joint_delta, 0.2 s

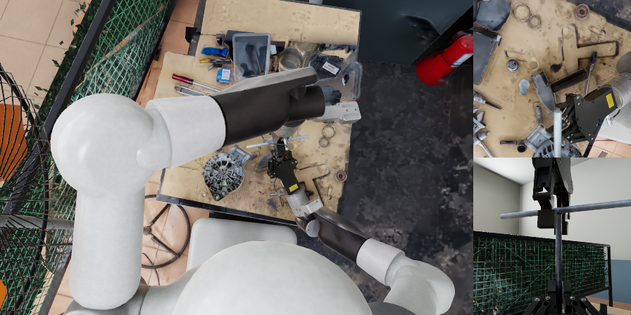R joints 24 33 -85 -75 6 -65 -49, 386 -33 213, 69 54 48, 62 -79 1, 8. L joints -127 -6 131 -79 -111 62 -26, 390 -25 296, -1 3 -100, -95 -33 0, 49. Camera 159 43 1103, 21 3 -98, 14 -99 0

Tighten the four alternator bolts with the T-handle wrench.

R500500500500500500501492 L506499501503512497490489
